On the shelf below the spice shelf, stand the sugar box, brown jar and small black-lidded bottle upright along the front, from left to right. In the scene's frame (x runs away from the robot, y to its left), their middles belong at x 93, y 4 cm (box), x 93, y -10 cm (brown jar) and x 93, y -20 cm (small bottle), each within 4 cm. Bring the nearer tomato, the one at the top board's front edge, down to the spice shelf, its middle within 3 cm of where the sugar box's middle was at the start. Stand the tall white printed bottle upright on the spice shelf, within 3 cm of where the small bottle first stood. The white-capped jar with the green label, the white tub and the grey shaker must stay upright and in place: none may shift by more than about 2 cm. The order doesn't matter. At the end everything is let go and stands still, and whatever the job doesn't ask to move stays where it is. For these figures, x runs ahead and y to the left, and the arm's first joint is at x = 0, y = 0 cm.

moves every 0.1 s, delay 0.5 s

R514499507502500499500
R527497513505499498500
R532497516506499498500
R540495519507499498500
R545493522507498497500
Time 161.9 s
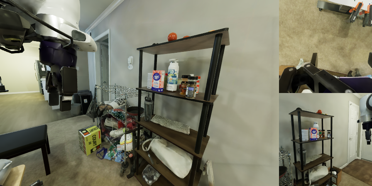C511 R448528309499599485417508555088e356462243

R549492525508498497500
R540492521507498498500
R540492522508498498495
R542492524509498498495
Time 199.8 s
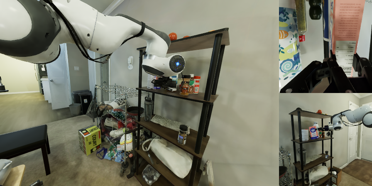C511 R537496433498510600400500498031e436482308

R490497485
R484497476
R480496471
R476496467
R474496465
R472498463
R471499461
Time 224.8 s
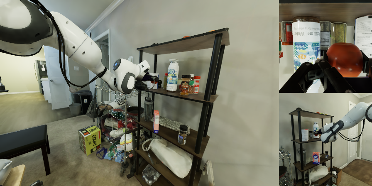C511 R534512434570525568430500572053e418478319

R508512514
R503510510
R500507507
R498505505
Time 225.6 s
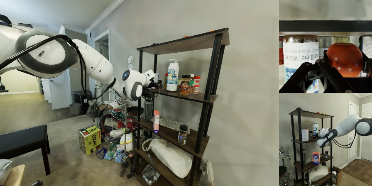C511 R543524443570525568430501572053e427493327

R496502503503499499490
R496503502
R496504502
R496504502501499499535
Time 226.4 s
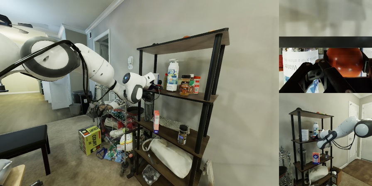C511 R544527444569524568430500572053e428495328

R496499502501499499508
R496498502
R496498502
R496499502
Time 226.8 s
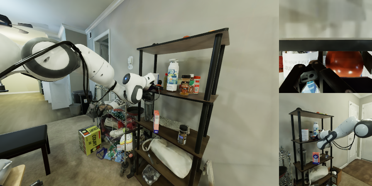C511 R544528444569524568430500572079e428495328

R496499502
R496499502
R496499501
R497499501
R497499501
R497499501
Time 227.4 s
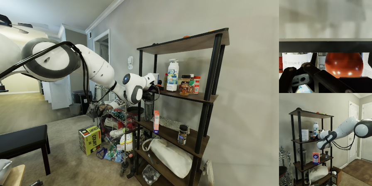C511 R543528444569524568430500571088e428495328

R497499501
R497499501
R497499501
R498500500
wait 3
R494499494
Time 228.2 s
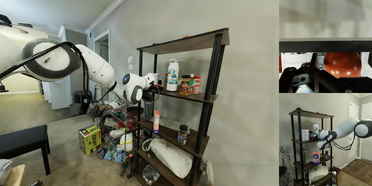C511 R543528444569523568430499571088e428496328

R489498488
R483498482498500501500
R479498477496500503500
R473496472494500505500
R468494469493500507500
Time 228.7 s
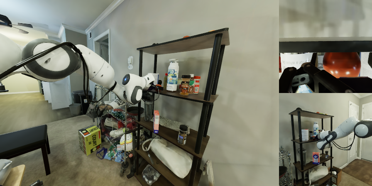C511 R543527444569522569430499571088e428495328

R465493464491500508500
R462494461490500509500
R478494456489501510495
R494492453489502511495
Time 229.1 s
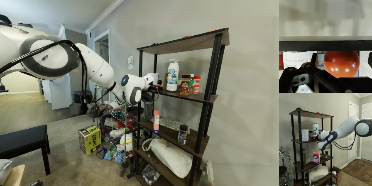C511 R541527441569522569430499571088e426491326

R510491451490502510492
R521490452491503509500
R515495463493502507500
R516495468494503507500
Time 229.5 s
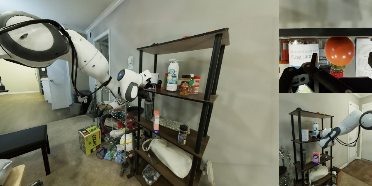C511 R535523435568528568430500571087e423482320

R516495472495503507500
R511496479496502506500
R518491476496503506494
R523489474495503506494
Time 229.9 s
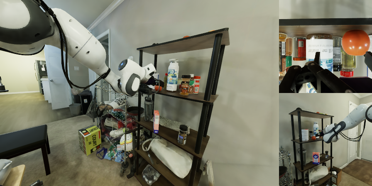C511 R542519423568537563432501573078e423475313

R519491478495503505495
R523489476495504505500
R522489476496504504500
R517492481496503504500
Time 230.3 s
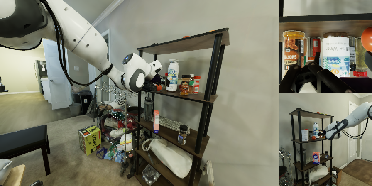C511 R548517417568541561434499575078e425473308

R517493482497503504500
R515495485497503504500
R514496487497503504500
R512498489497502503500
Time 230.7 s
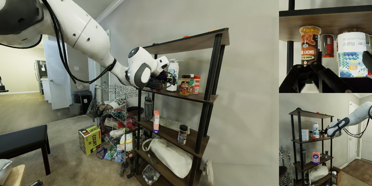C511 R556513410569544557437499578072e427473305

R512499492498502503500
R511501495498502503500
R511502497498502503500
R510503498498501503500
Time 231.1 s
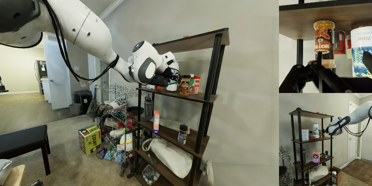C511 R562510404571546554440500580072e428473304

R511503500498501502500
R511503501
R509504502
R506504502
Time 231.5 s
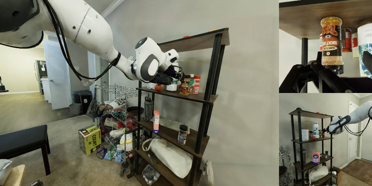C511 R565508402571547552441500581072e429474303

R504505501
R502504500
R501504500498501503500
R501504499498501503500
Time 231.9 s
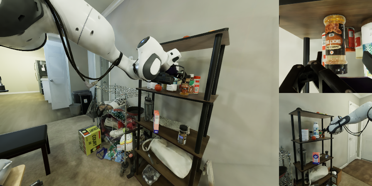C511 R567508402571547552441500581072e431475304

R501504499
R500504499
R500505500
R500505500
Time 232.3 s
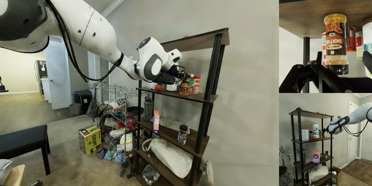C511 R568508403571547552441500581072e431476305

R500505500
R500505500
R500504500
R500503500
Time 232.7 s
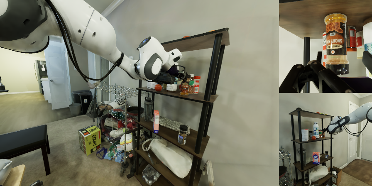C511 R568508403571548551441500581072e431476305

R499502501
R499502501
R499502501
R499502501
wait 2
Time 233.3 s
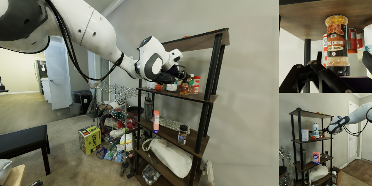C511 R568508402571549550442501581072e431476305

hold
hold
hold
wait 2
R508503505
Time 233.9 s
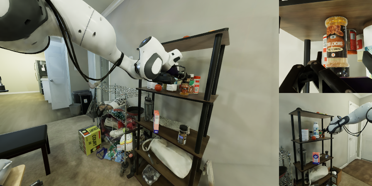C511 R568509403571550550442501581072e431476305

R517506511
R523508515
R527509517
R528509517
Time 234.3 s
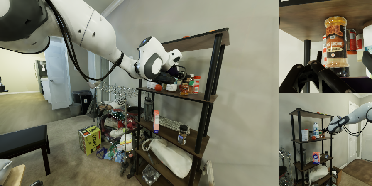C511 R568509403571550550442500581072e432477306

R528507517
R526505515
R524504513
R522503511
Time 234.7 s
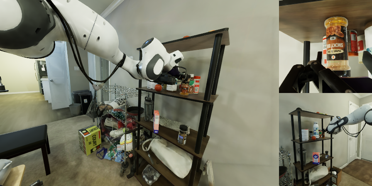C511 R572511406570551550442500581072e435481308

R521502509
R518501507
R516500505
R513499502502500498489
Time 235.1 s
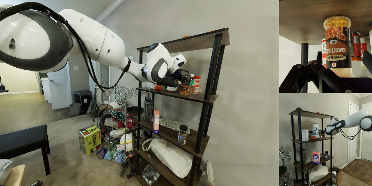C511 R577514410570551550442500581072e440490312

R510498499502500498489
R508497497501500499490
R507497496
R506497496
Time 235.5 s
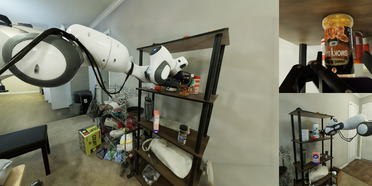C511 R581516413570551550442500581072e443498314

R505498496
R505498496
R504499495
R504499495
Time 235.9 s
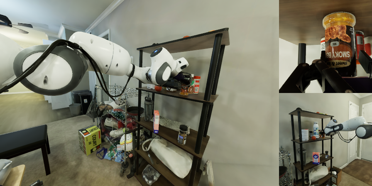C511 R582516414570550550442500581061e445502315

R504499495
R504499495501500500460
R504499495501500500460
R504499495501500500460
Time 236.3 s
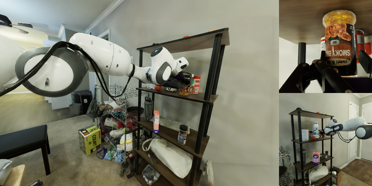C511 R583516415570550550442500581061e445502315

R504499495500500499460
R504499496500500499460
R504499496500500499460
R503499496
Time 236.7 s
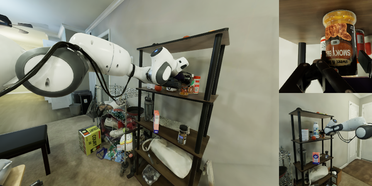C511 R583516414570550550442500581050e445503315

R503499496
R503499496
R503499496
R500493494
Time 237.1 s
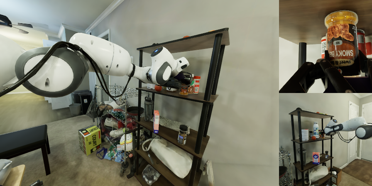C511 R583516414570550550442500581050e445502315

R497486492
R492481491
R487478490
R487482492
R488489493
R490495494
R491499496
R492499497
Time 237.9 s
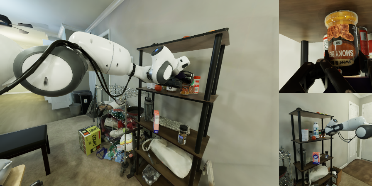C511 R583513413571549550442500582050e445501314

R492498497
R492497497
R493496497
R493496497
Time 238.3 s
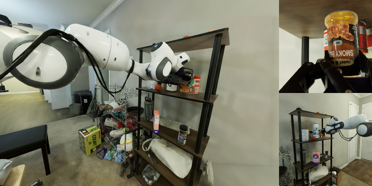C511 R582510412571549550443500582050e444498314

R493496497
R493496497
R493496497
R493496497
